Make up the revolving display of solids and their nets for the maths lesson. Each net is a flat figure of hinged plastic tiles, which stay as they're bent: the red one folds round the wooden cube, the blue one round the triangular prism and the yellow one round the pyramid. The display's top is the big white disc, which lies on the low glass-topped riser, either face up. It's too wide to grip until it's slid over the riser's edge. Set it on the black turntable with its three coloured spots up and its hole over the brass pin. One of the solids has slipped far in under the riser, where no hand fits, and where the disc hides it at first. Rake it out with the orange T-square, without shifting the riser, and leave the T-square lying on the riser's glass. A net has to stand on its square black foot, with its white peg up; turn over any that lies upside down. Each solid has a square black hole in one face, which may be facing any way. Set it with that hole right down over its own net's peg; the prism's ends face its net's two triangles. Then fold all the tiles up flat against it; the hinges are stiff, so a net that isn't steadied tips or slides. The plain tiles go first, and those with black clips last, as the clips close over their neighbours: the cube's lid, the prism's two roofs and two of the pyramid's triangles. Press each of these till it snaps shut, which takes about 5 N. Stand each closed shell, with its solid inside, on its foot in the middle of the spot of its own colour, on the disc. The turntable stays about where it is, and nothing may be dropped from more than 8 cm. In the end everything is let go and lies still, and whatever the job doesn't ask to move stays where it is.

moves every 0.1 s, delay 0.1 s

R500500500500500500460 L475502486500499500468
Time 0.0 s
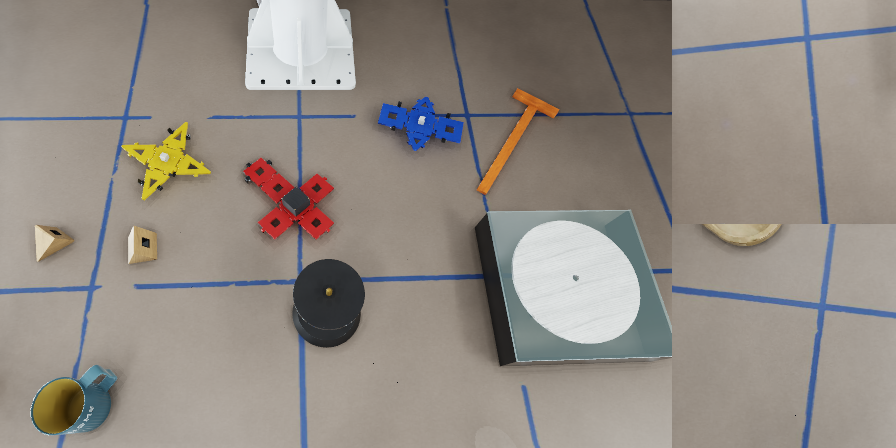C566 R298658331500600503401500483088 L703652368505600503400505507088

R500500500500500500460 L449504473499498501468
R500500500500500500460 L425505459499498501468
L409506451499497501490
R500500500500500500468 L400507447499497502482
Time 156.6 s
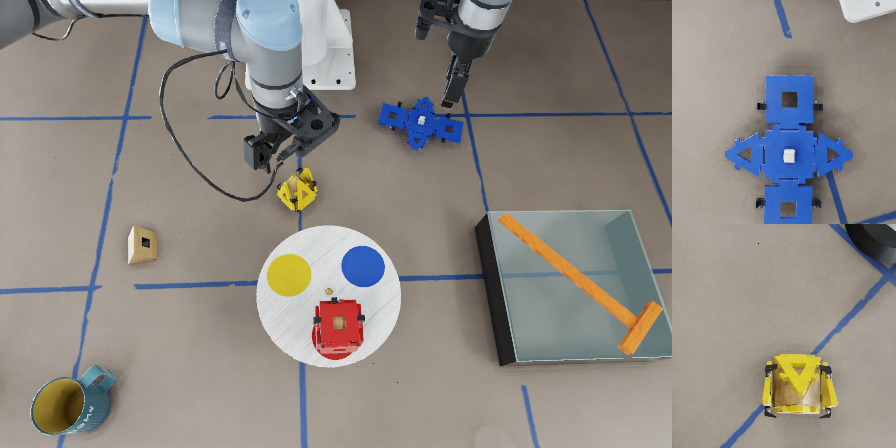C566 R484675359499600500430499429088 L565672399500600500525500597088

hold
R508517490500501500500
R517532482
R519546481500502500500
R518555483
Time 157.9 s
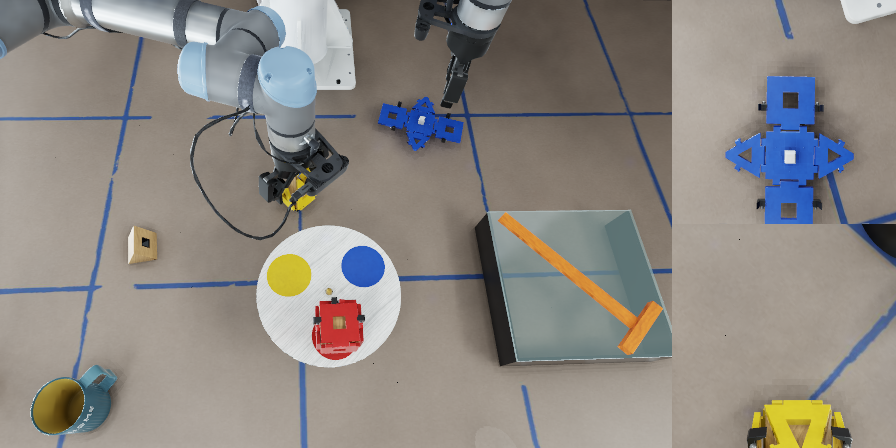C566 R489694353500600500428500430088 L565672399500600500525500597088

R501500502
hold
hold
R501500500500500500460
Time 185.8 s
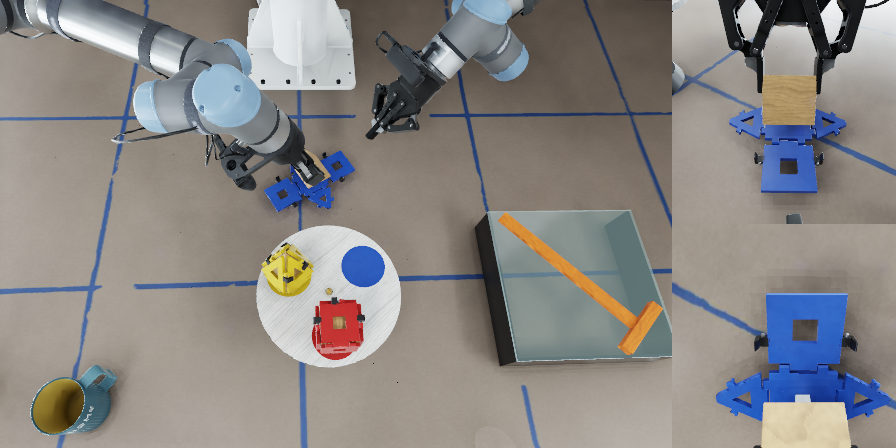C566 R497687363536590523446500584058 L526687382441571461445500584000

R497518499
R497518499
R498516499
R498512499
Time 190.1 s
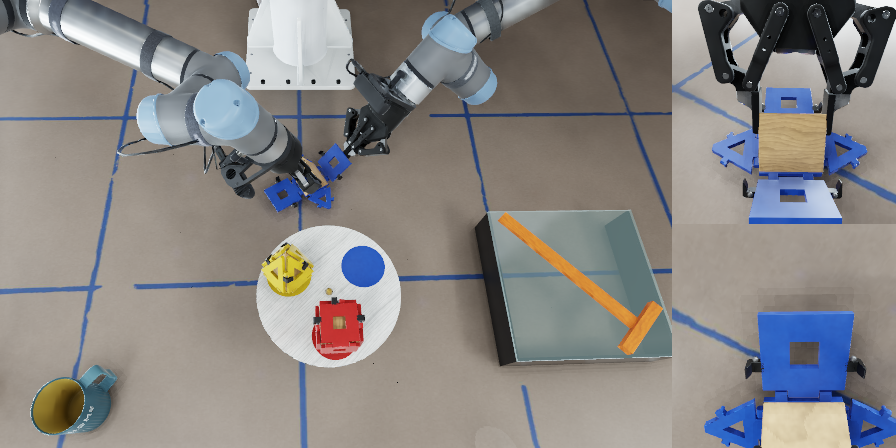C566 R496694363536590523447500585058 L512694372441571461445500584000

L474484483
L480489487
L486493491
L493497495
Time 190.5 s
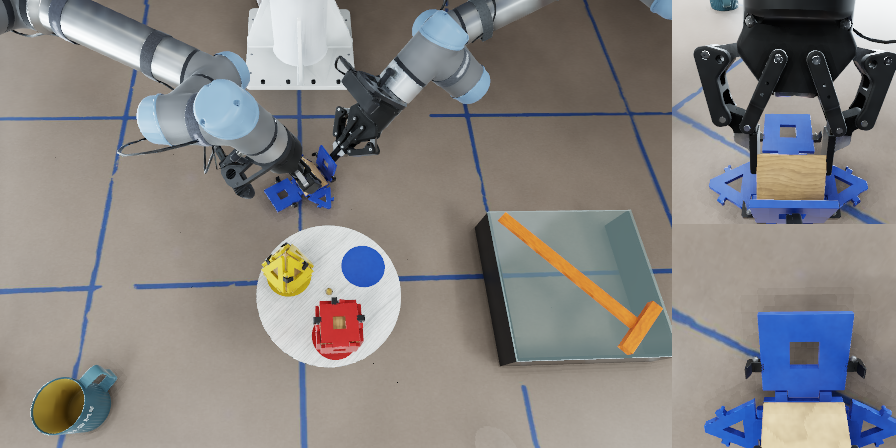C566 R496694363536590523447500585058 L506690369441571461445500584000

L497499497
L499500498
hold
hold
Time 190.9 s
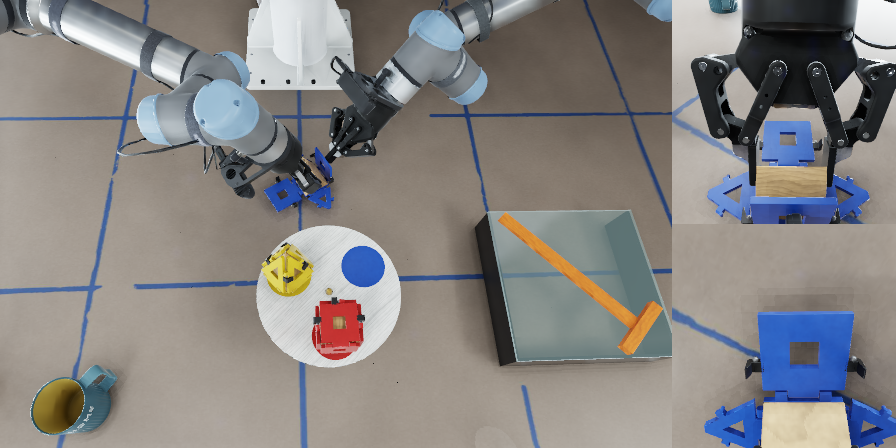C566 R496694363536590523447500585058 L505689368441571461445500584000

L501506501500501500540
L502512502500501500540
L505515503500501500540
L507517505500501501540
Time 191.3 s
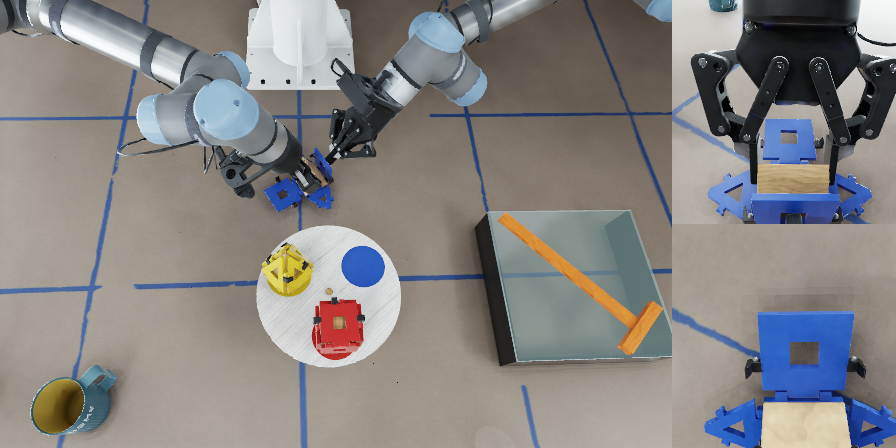C566 R496694363536590523447500585058 L505691367441571461446500584007

L504525504500500501540
L502532503500500501540
L499537501500500500540
L495538499500500500540
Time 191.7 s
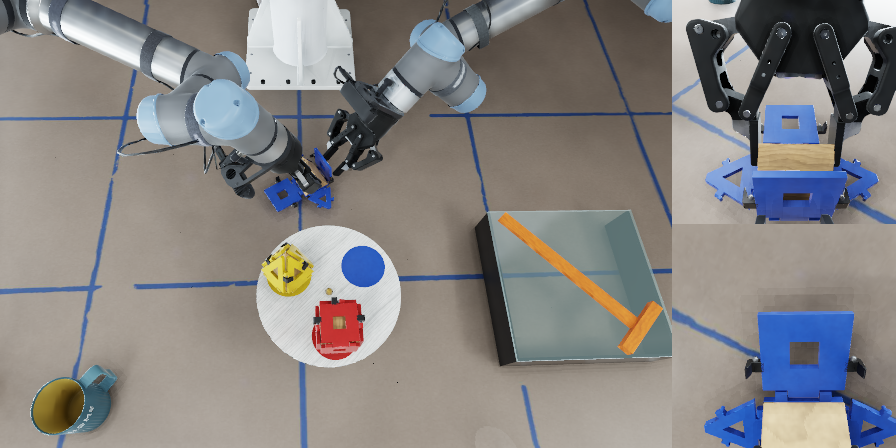C566 R496694363536590523447500585058 L506696368441571462446500584046

L494532499500500500536
L494526499500500500521
L492517497500500500509
L490510496500500500507
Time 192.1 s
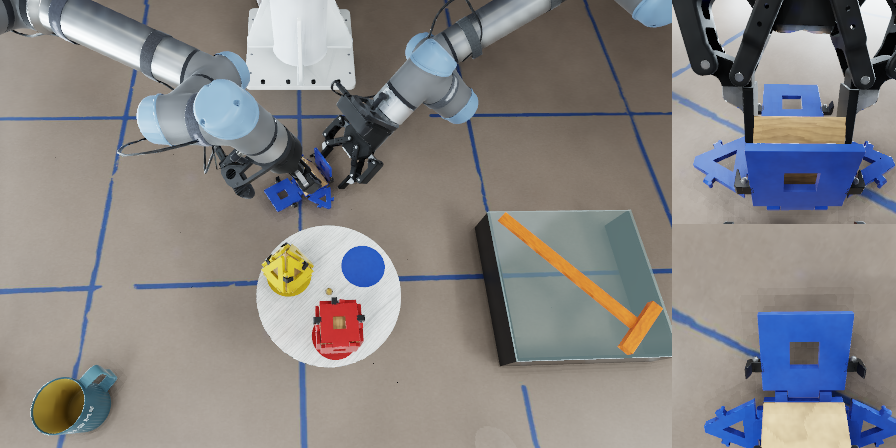C566 R496694363536590523447500585058 L505704367441571462446500584084

L487505494
L484502491
L484499491
L485498491
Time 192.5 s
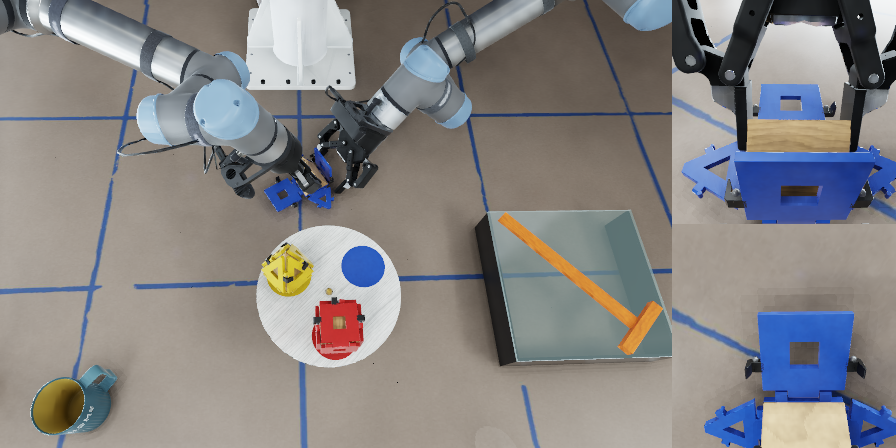C566 R496694363536590523447500585058 L502706366441571461446500584088

L488494493499500502500
L490491494498500504500
L493488496497500505500
L493485496496500507500
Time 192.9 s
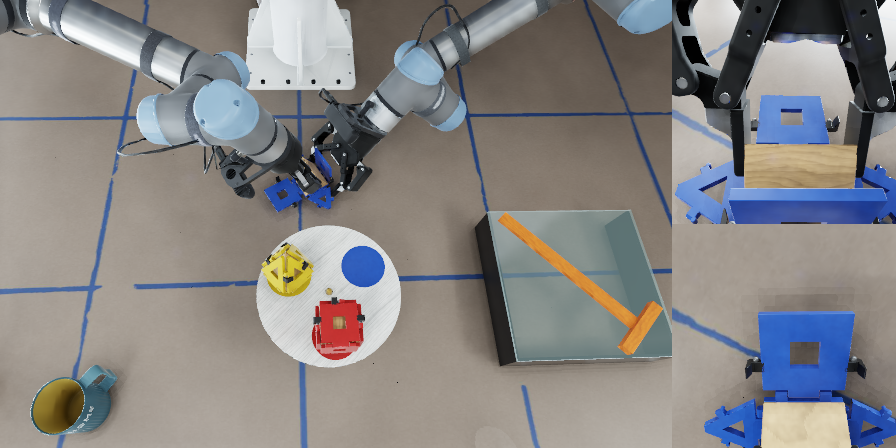C566 R496694363536590523447500585058 L500706364440570461446500584088

L492482496495500508500
L491480496495500509500
L492483497496500507500
L494487499498500505500
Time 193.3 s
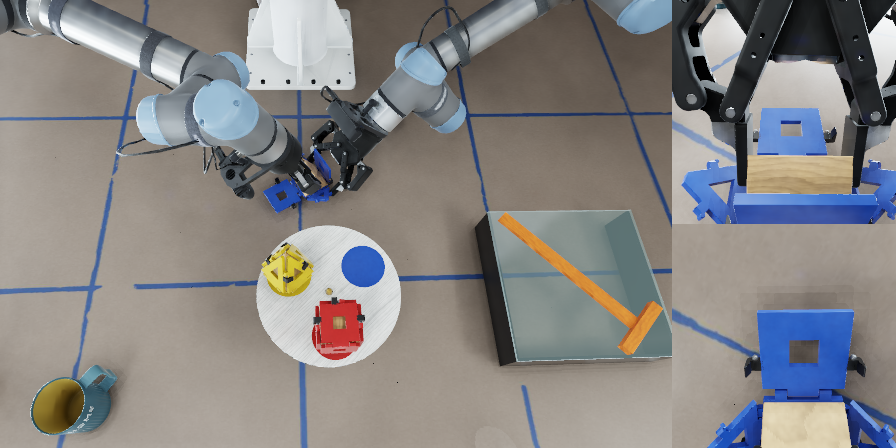C566 R496694362536591522447500585058 L498703363437566459446500584088

L497493500
L498496501
L498497501
L499498501
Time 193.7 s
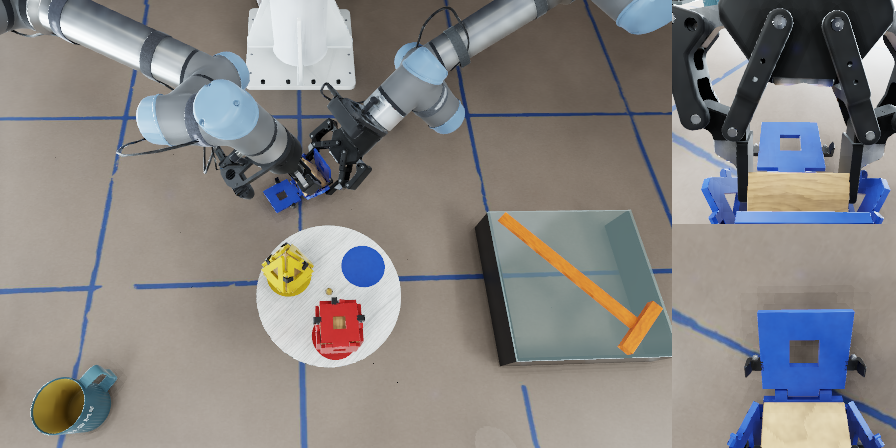C566 R496694362536591523447500585058 L498701362435563458446500584088

L499498501
L499498501
hold
hold
hold
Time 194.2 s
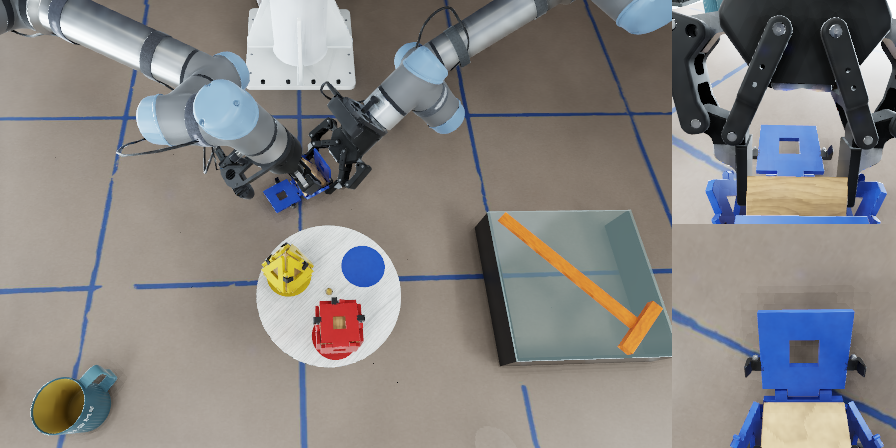C566 R496694362536591523447500585058 L497700362435563458446500584088

hold
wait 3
R500501501500500500514
R500500501500500500507
R500500501500500500507
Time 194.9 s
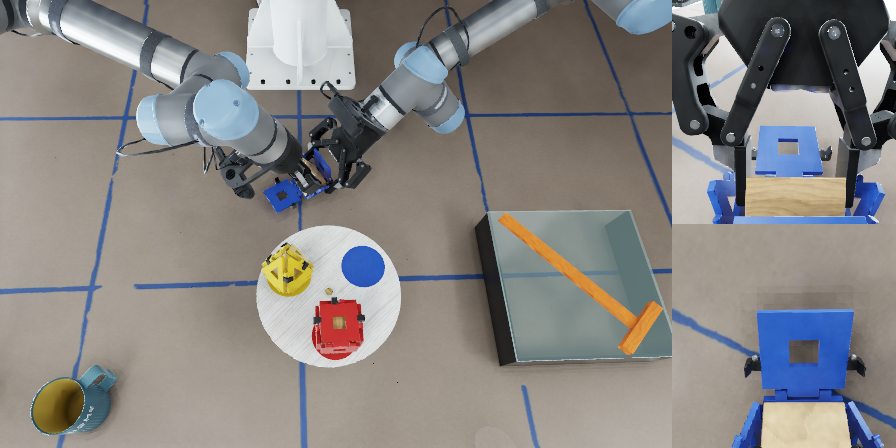C566 R496694362536591523447500585058 L497700363434563458446499584088

R500501501500500500507
R496489498
R492478495
R488467492
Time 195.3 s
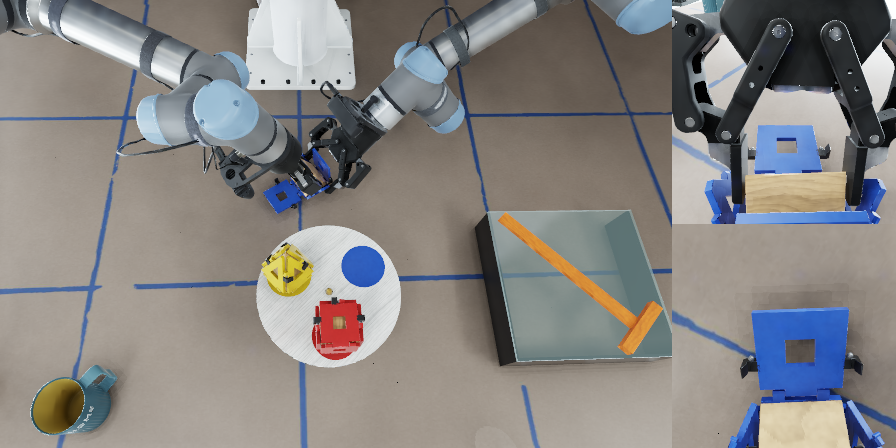C566 R496693362536591523447500585065 L497700363435563458446500584088

R484460488
R477452484
R471446480500499500500
R475456483
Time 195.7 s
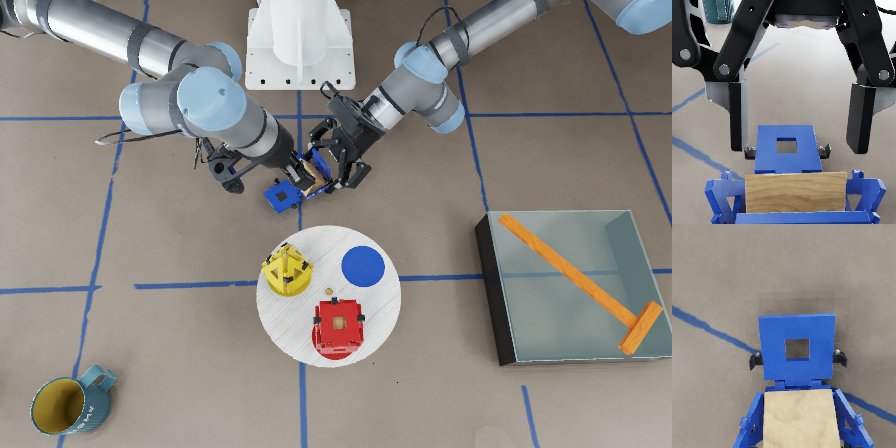C566 R492685360536591523447500585065 L497700363435563458446500584088

R482468488
R489481493
R495489496
R498495498
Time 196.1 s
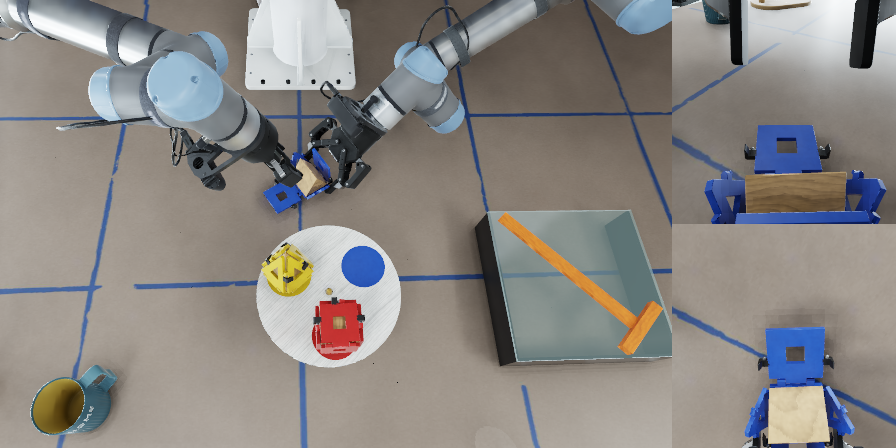C566 R487676357536591523446500584065 L497700363435563458446500584088

hold
R501502500
R502503501
R502503501
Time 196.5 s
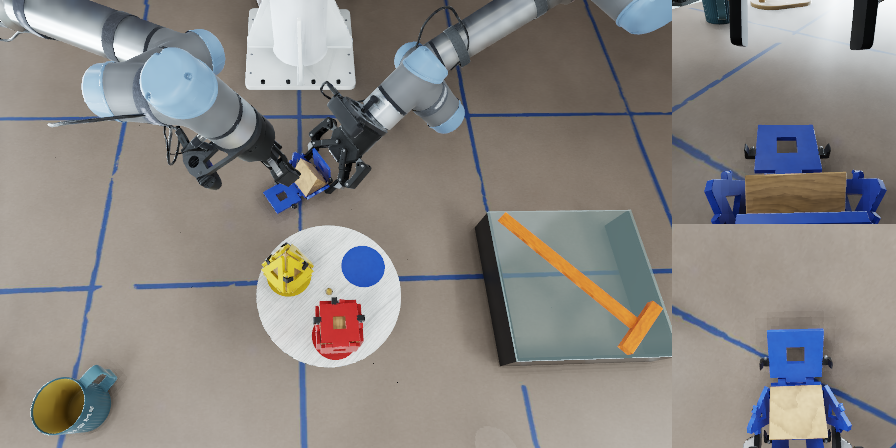C566 R486674356536591523446500584065 L497700363435563458446500584088

R502503501
R502503501
R502502501
hold
hold
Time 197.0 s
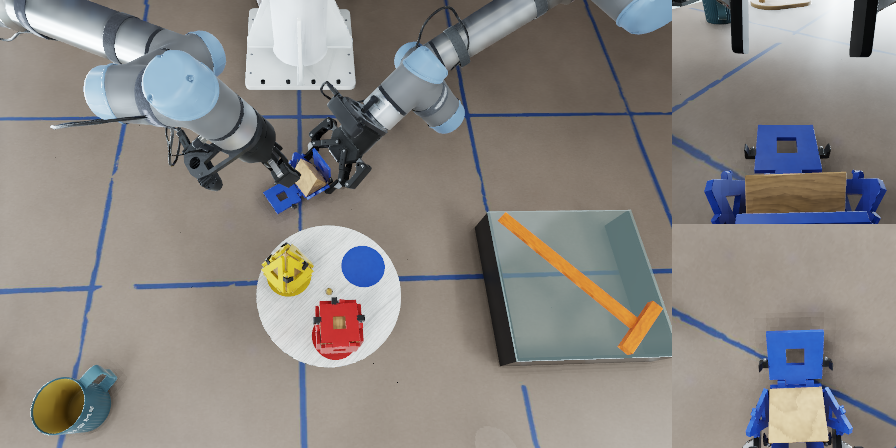C566 R486676356536591523446500584065 L497700363435563458446500584088

hold
R500499500500499500460 L500500500500500500460
R500499500500499500460 L500500500500500500460
R499499500500500500460 L500500500500500500460
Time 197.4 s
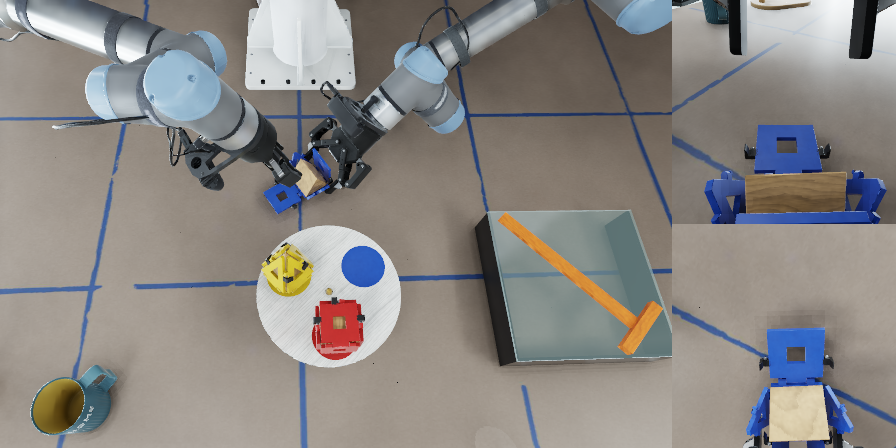C566 R487676356536591523446500584065 L497700363435563458446500584088

hold
R499499500500500500460 L500501500500500500460
R499499499500500500466 L500501500500500500460
R499500499500500500475 L500501500500500500460
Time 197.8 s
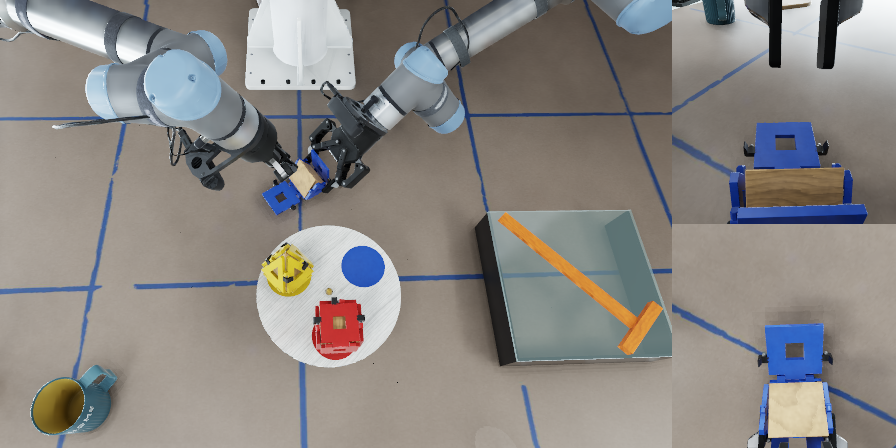C566 R487675357536591523446500584025 L497700363434563458446500584076

R499500499500500500475
R499500499500500500489
hold
hold
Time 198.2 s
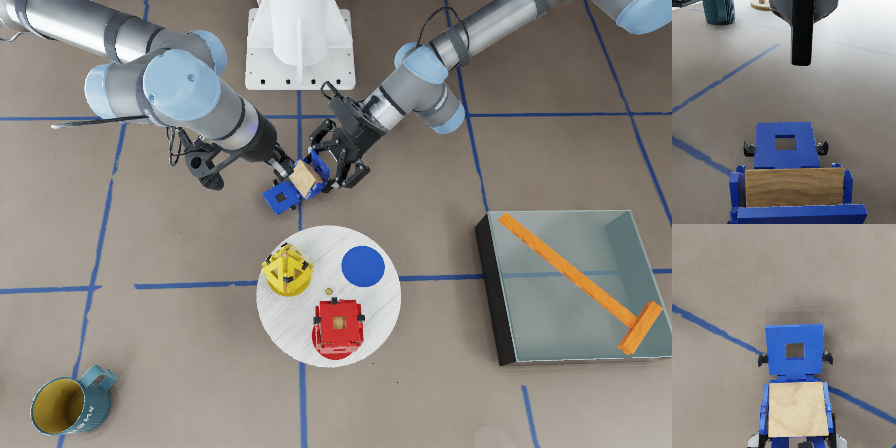C566 R487675356536591523446500584000 L497700363434563458446499584076

hold
R481519486503498496500 L500501500500500499514
R463536472506496492500 L500501500500500499512
R446553458508495488500 L495495498508497487512
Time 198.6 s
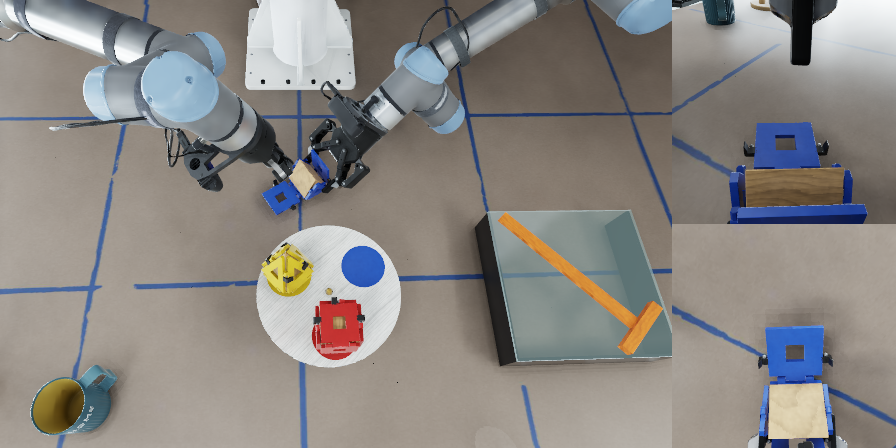C566 R486676355536590524445500584000 L497700362434563458446499584076

R452545464507495490500 L495493498510496484512
R445550460508495488500 L491487496518494473511
R459536471506496492500 L492484497517494476500
R474544482504497494500 L493484497525495466500
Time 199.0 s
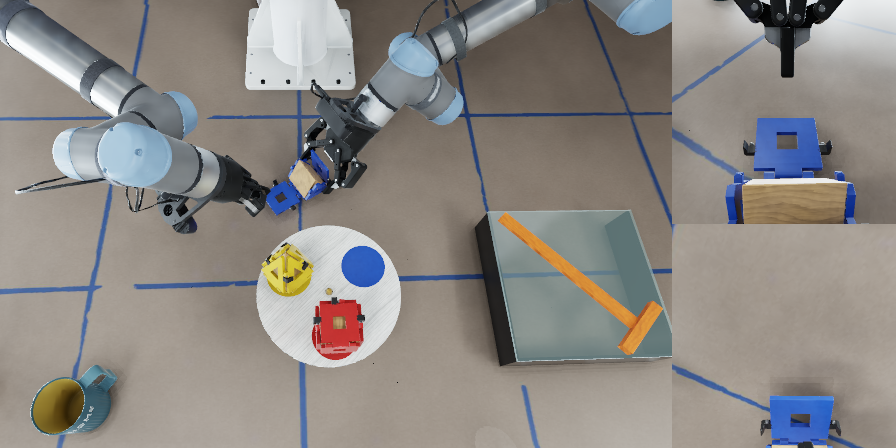C566 R474688346543585531442500581000 L496699362444574462444500583088

R490550494502498497500 L495484497531496458500
R500545500 L497487498526497464500
R505539504 L498488500520498474500
R506527504 L500489501512499484500
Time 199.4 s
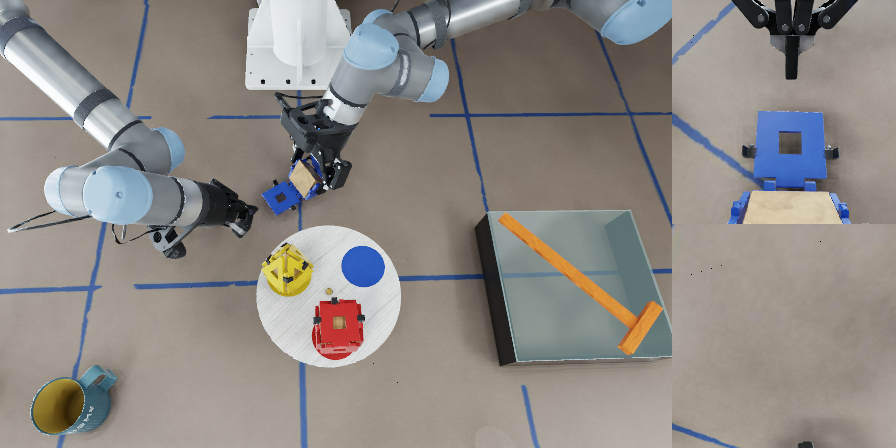C566 R469699343546582534440500580000 L494697361470593478441500581088

R505516503 L500492501507499492500
R504508502 L499495501503500496500
R504504502 L499496500
R503502501 L498497500
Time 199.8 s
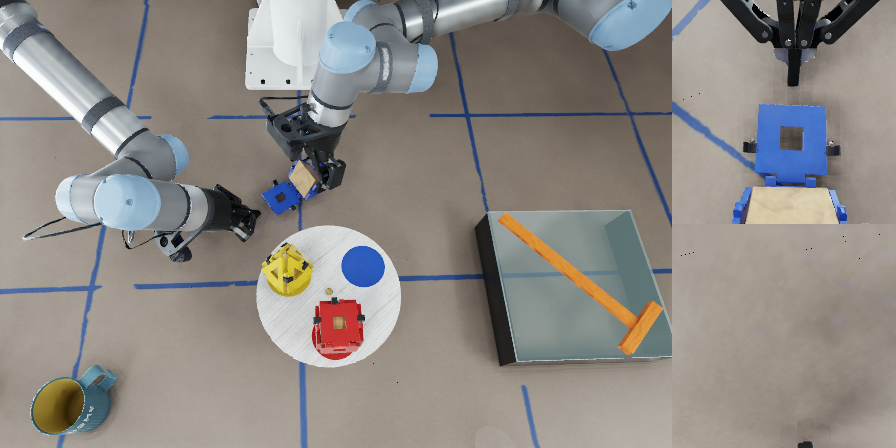C566 R469704343546582534440500580000 L495696361481597485440500580088

R503501501 L498497500
R503500501 L499498500
R502500501
hold
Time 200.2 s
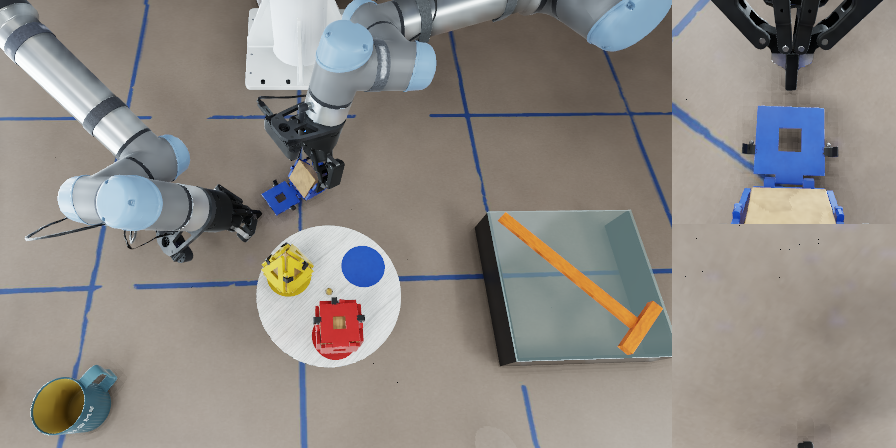C566 R470704344546582534440500580000 L494695361481597486441500580088

hold
hold
R504499503 L500501500500500500460
R509499506 L501502500500500500460
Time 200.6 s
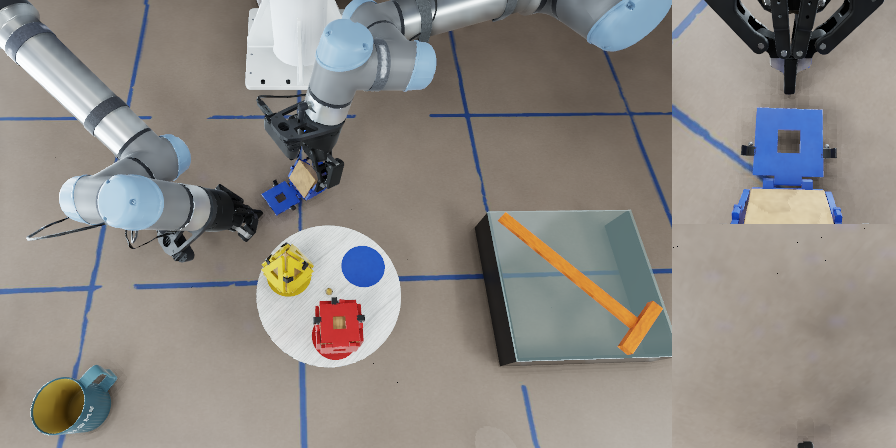C566 R470704344546582534440500580000 L494695361481597486441500580088

R515499511 L501502500500500500460
R519499514 L501502500
R517491512 L501502500500500500460
R513483510 L501502501500500500460
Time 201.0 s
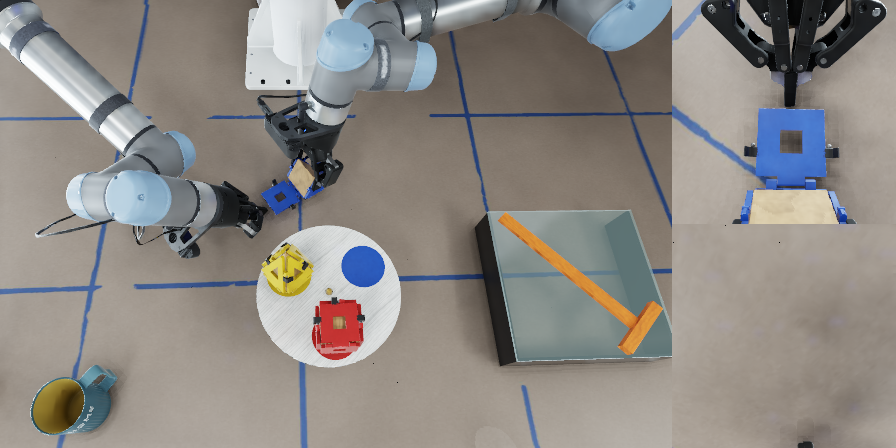C566 R473704346546582534440500580000 L494695361480597485441500581070

R511475508 L501502501500500500460
R509470507 L501502501500500500460
R509470509
R510470510
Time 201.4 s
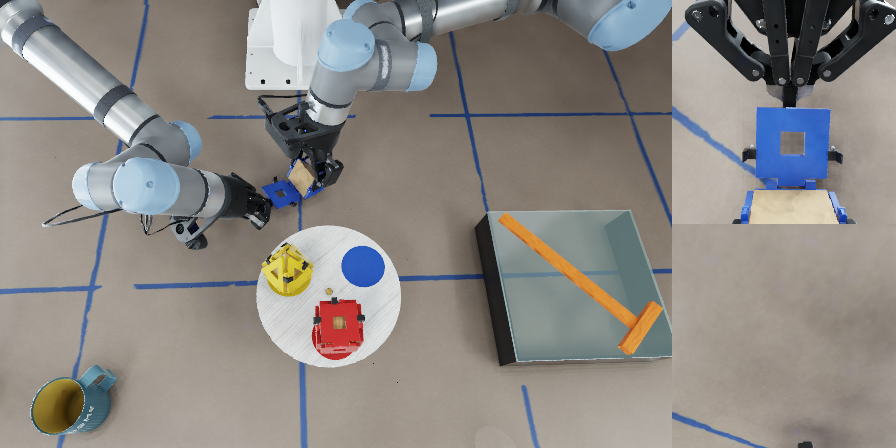C566 R477699348546582534440500580000 L494695361480597485441500581070

R514473511
R517475513
R522481517
R526486521
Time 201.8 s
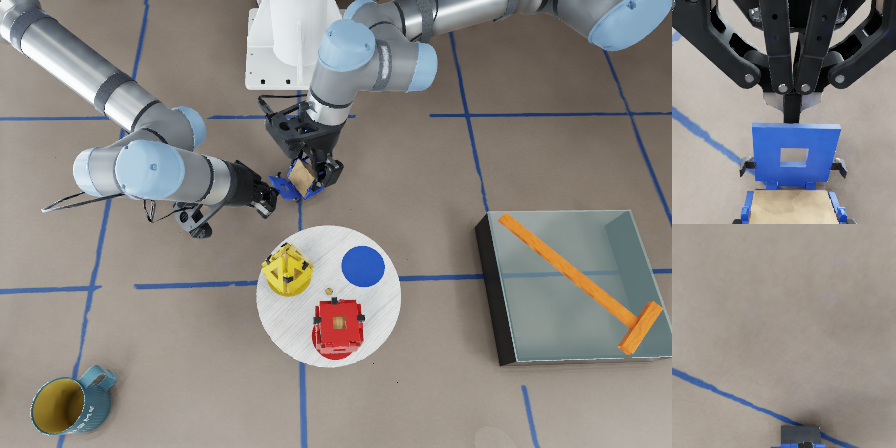C566 R480692351546582534440500580000 L494695361480597485441500581070

R521491517
R516494512
R509496507
R505498504
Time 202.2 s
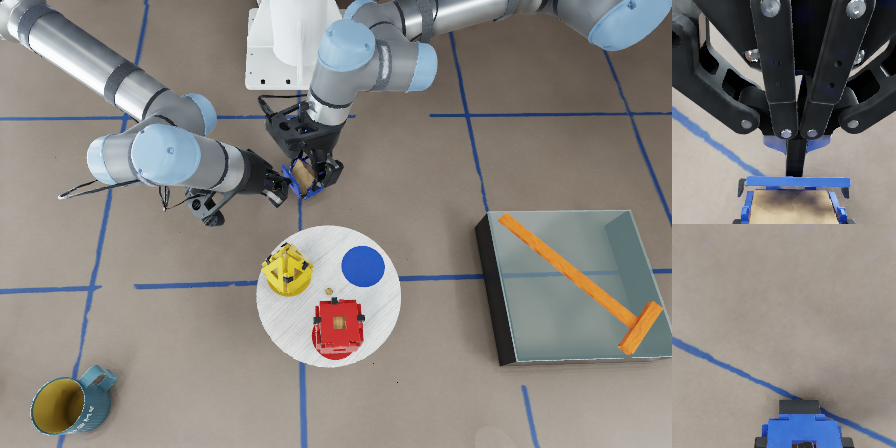C566 R485690355546582534440500580000 L494695361480597485441500581070

R503498502
hold
hold
hold
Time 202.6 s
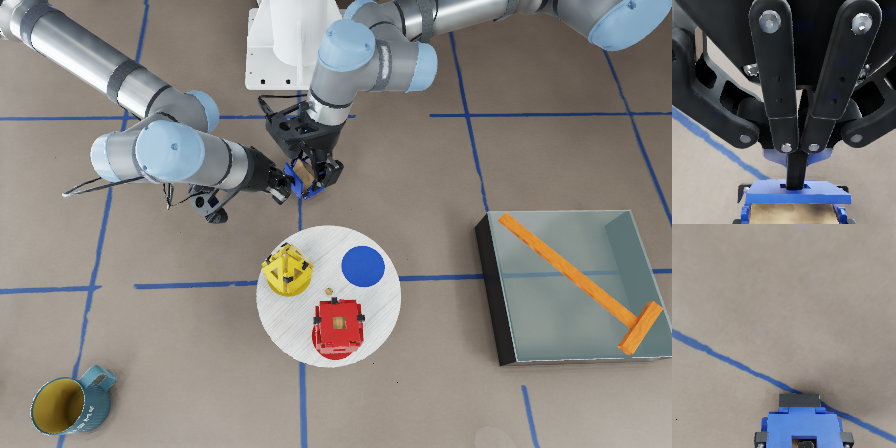C566 R486689356546582534440500580000 L494695361480597485441500581070

hold
hold
R499501499500500500540 L501501501501500499519
R499501499500500500540 L501501501501500499518
R496493496501504503540 L506482504501500499519
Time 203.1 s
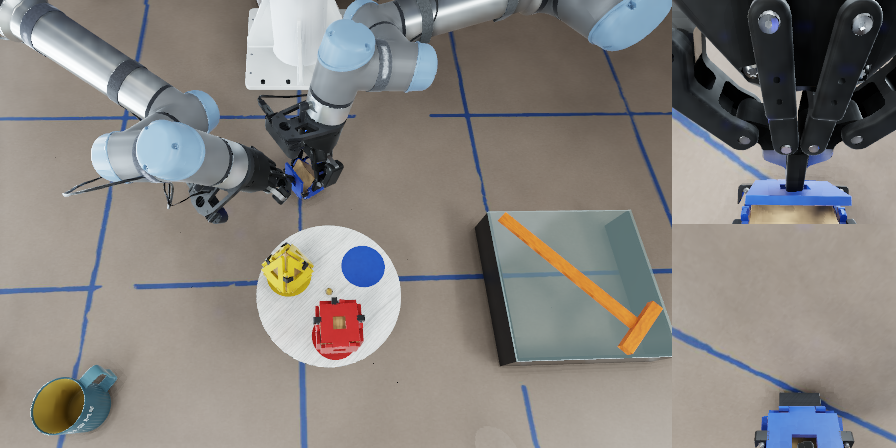C566 R487689356546582534440500580000 L494695361480597485441500581070

R493486493503509506540 L510463507501500499519
R499482493505523516540 L528450510500503498516
R504481495508537526540 L544443511500507497500
R510482497508549532540 L568448513501513494500
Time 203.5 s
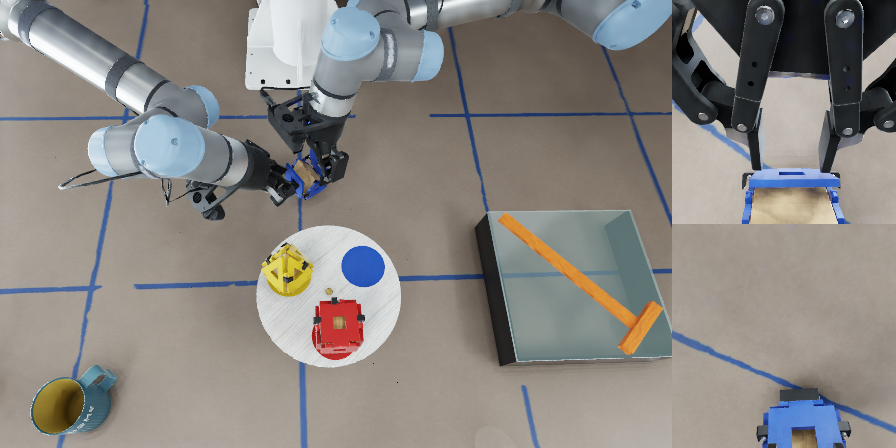C566 R486686355544584533447495585040 L497688362481597486441500581088

R516482501508557536540 L587453515501517492500
R520481503506561536534 L600458516502521491500
R520481503504564535519 L608461516503523490500
R521481504501566533508 L612463517503524490500
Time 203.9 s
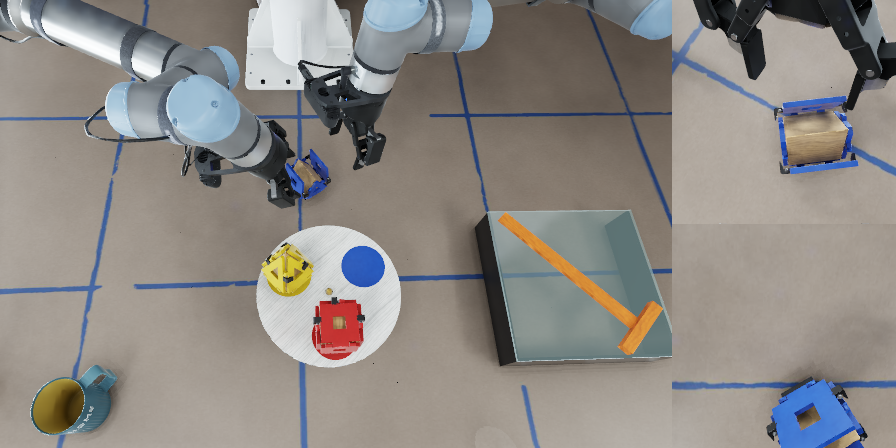C566 R490682354530593522492479598080 L516677365485598489452503588088

R521480504498568531507 L614463517504524490500
R521480504494569528500 L614464517504524490500
R522480504491570526500 L614464517504524491500
R516484503492553519500 L614464518505525491500
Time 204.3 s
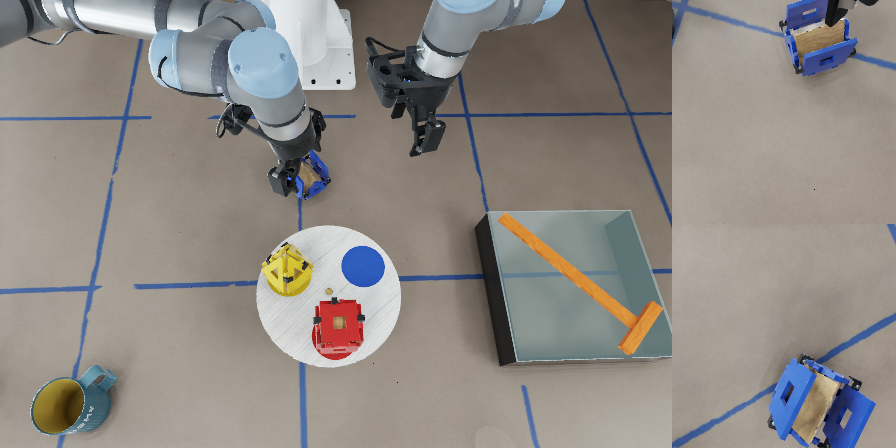C566 R495678354512599509551486585088 L544669369492600494471504596088

R511489502494536513500 L614464518505525491500
R506493502496520507500 L586472514504519494500
R503497501498510504500 L558480510503513496500
R501499501499505502500 L532488506502507498500
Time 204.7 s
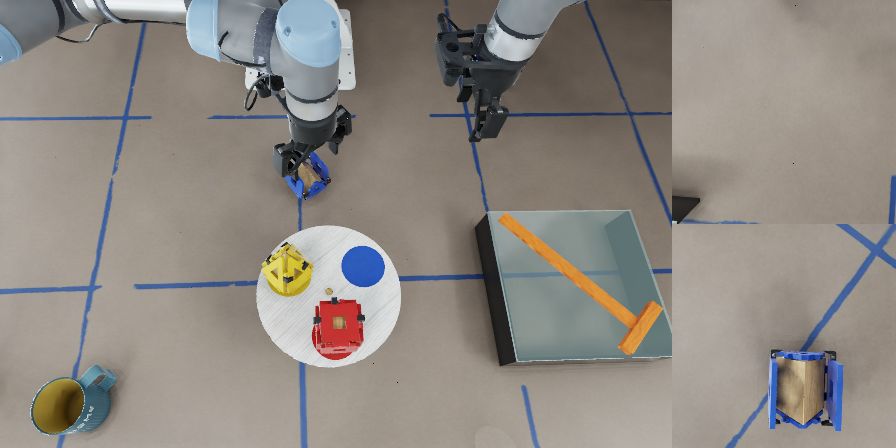C566 R498675355501600501579498562088 L570661372499600498491501600088

L515493504501503499500
L507496502
L503497501
hold
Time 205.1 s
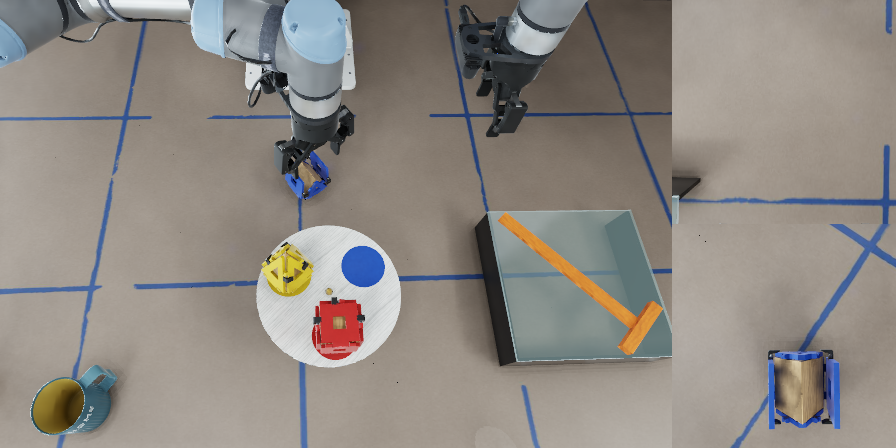C566 R499675355500600500581500559088 L576659374500600500495500600088

hold
hold
hold
hold
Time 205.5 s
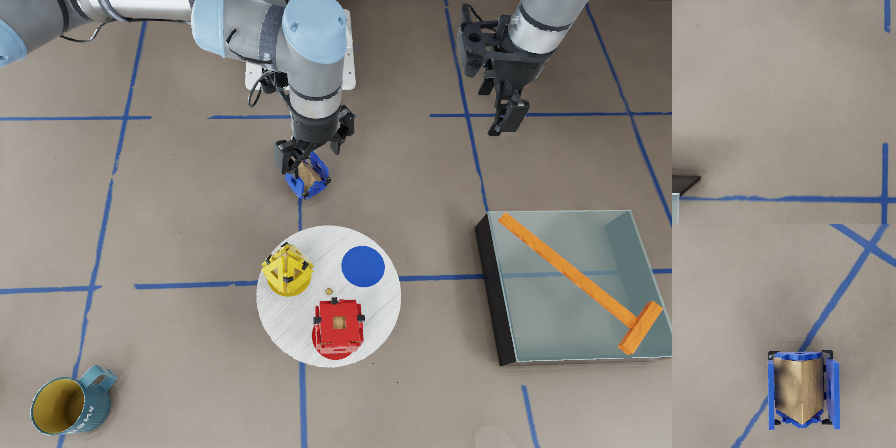C566 R499675355500600500581500559088 L576658374500600500495500600088

hold
hold
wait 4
R492515510
R485530522500499500500
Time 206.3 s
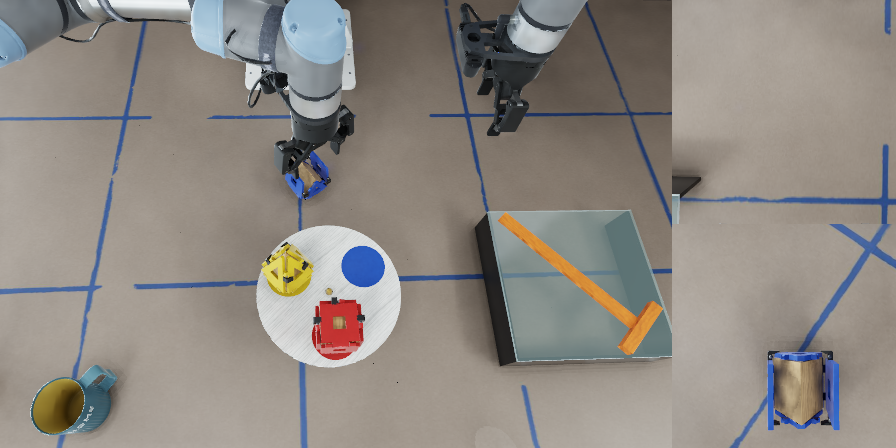C566 R498675355500600500580500559088 L576658374500600500495500600088

R485545524
R487556523
R492551516
R495545510
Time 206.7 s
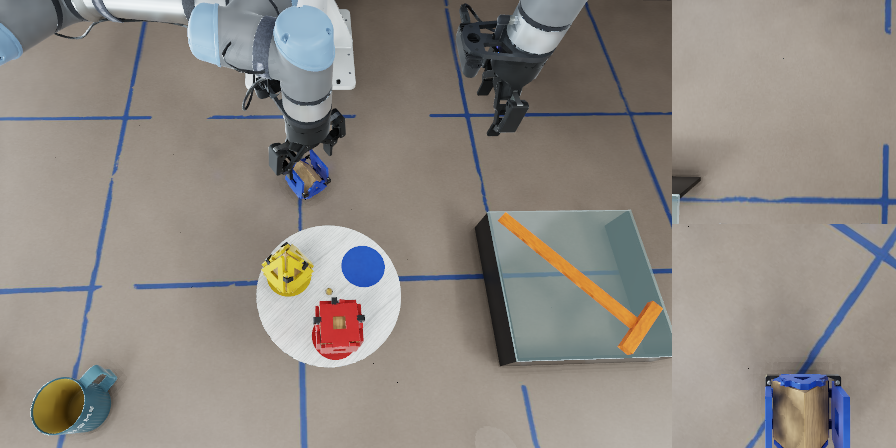C566 R495684360500600500580500560088 L576659374500600500495500600088

R498531506
R499520504
R500511503
R500506502
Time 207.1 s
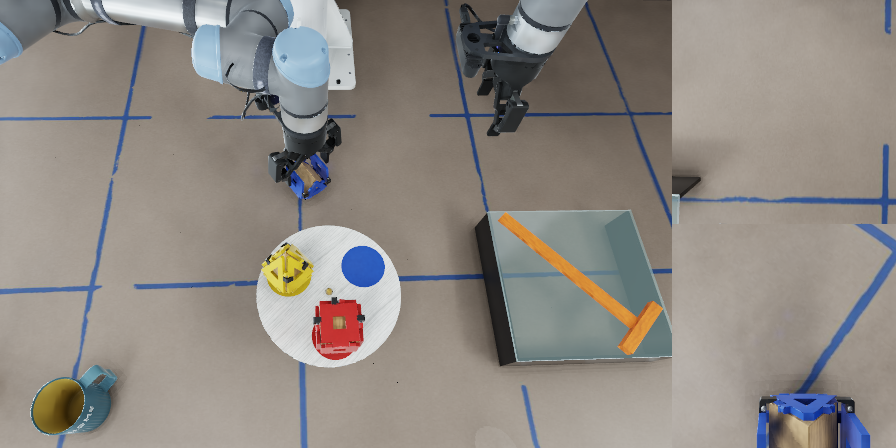C566 R494692361500600500580500560088 L576659374500600500495500600088

R500503502
R500502501
hold
hold
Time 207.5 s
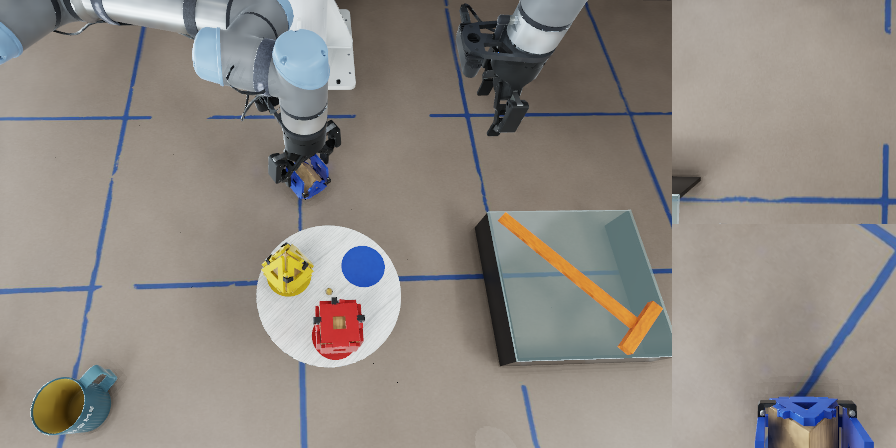C566 R494693361500600500580500560088 L576659374500600500495500600088

R501500501500500500460
R501500501500500500460
R501499500500500500460
hold
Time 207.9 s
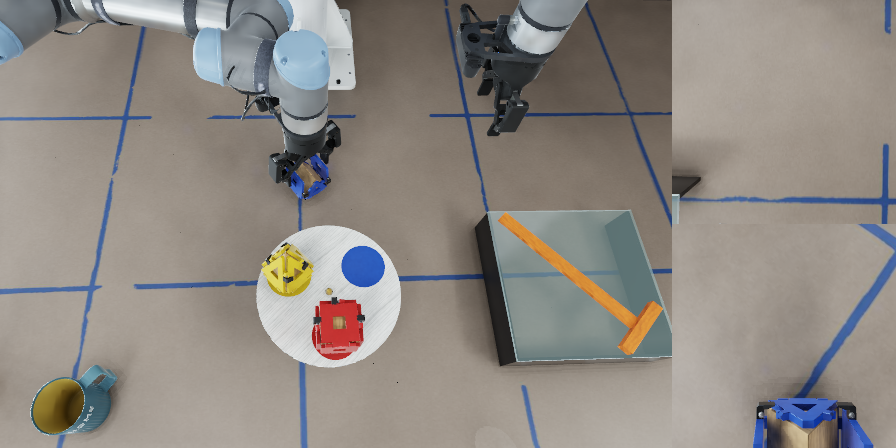C566 R494694362500600500580500560080 L576659374500600500495500600088

R500499500500500500460
R500499500500500500460
R500499500500500500460
R500499500500500500460
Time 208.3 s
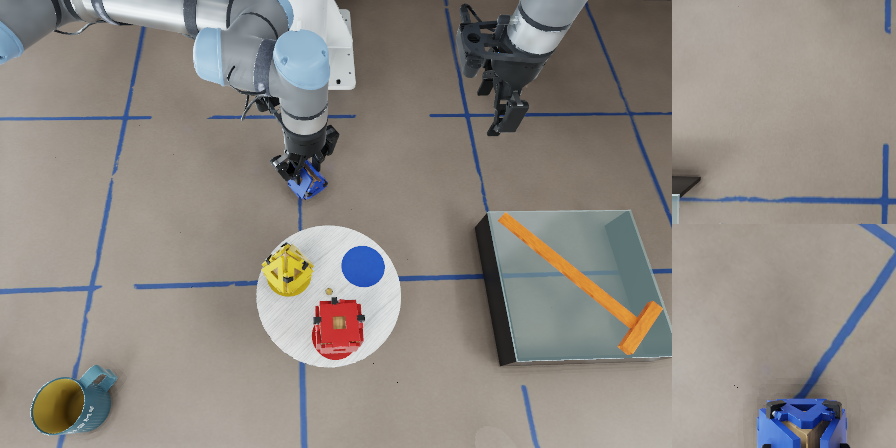C566 R494694362500600500580500560045 L576659374500600500495500600088

R501499500500500500460
R501499500500500500460
R501499500500500500460
hold
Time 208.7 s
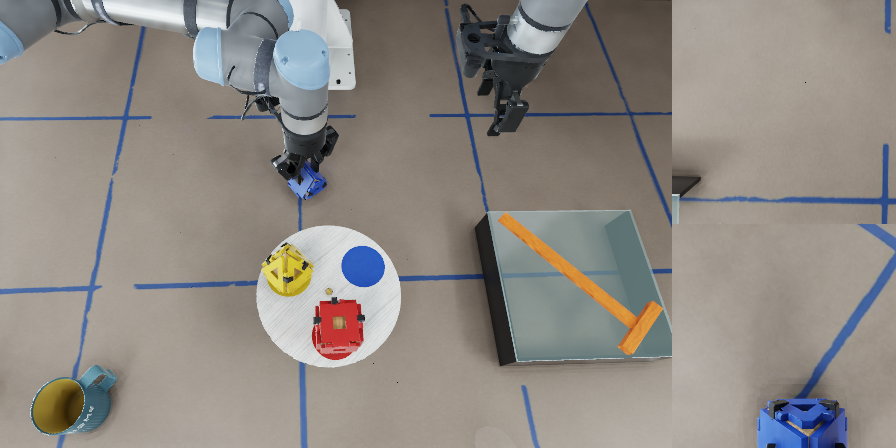C566 R494694362500600500580500560042 L576659374500600500495500600088

R501499500500500500540
R500500500500500500540
R500500500500500500540
R500500500500500500540
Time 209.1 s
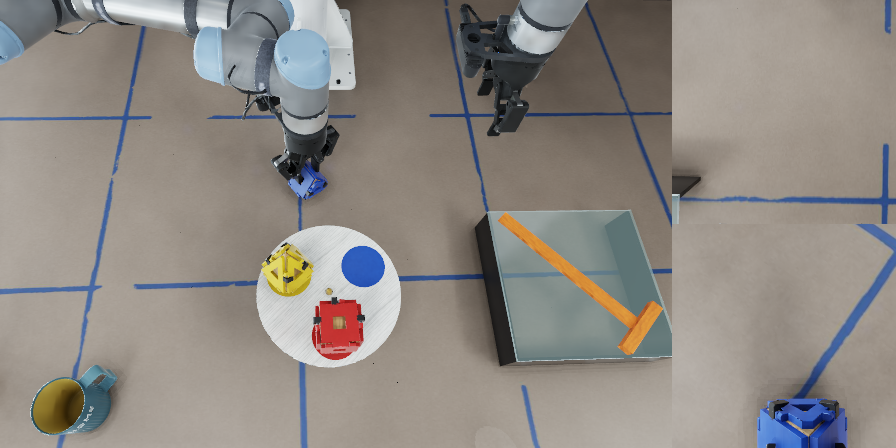C566 R494693362500600500580500560045 L576659374500600500495500600088

R500499500500523500540
R500498500500545500523
R500496500500566500508
R500495499500580500507
